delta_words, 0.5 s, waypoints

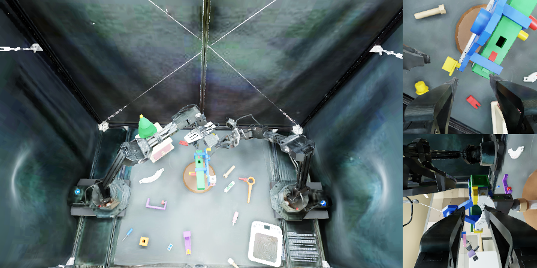R 103 1070 457, -94 -1 -33, 0 100 -2, 22. L 23 1032 436, 14 94 -31, -81 -7 -58, 39. Camera 1256, 2 90 44, 100 -2 0

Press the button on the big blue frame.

R left 34 down 3 near 13 tipnear 1 tipleft 1 close 1 L right 0 open 1
